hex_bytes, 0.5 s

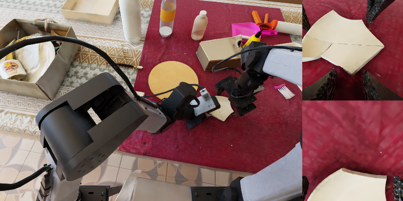R 296 533 264, 2 100 2, 47 0 -88, 92. L 211 537 226, 85 49 19, 23 -3 -97, 30. Camera 551, 1 89 46, 100 -1 0

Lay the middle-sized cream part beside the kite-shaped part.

83880E7A88017F380000086F8027C780581980A420
